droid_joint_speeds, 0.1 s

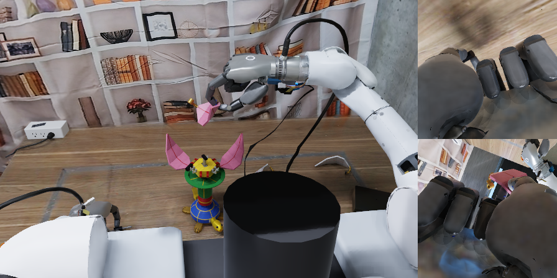R joints -16 -40 -23 -92 -5 57 43, 474 -13 401, -2 57 -82, -41 -75 -51, 2, tips -26 -166 220, -24 -173 221, -7 -148 128, 12 -151 122, 32 -151 116. L joints 86 32 -8 -122 55 4 -29, 438 262 45, 11 -25 -96, 96 27 4, 10, tips -36 158 226, -38 176 227, -12 147 136, 10 150 133, 29 151 125. Camera -204 71 813, 80 -8 -59, -10 -99 0

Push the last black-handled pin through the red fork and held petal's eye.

[-0.27, -0.07, 0.12, -0.26, 0.03, -0.22, -0.09, 1.00, 0.000, 0.000, 0.000, 0.000, 0.000, 0.000, 0.000, 0.000, 0.000, 0.000, 0.000, 0.000, 0.000, 0.000, 0.000, 0.12, -0.08, 0.02, -0.12, 0.08, -0.02, 0.19, 1.00, 0.000, 0.000, 0.000, 0.000, 0.000, 0.000, 0.000, 0.000, 0.000, 0.000, 0.000, 0.000, 0.000, 0.000, 0.000]
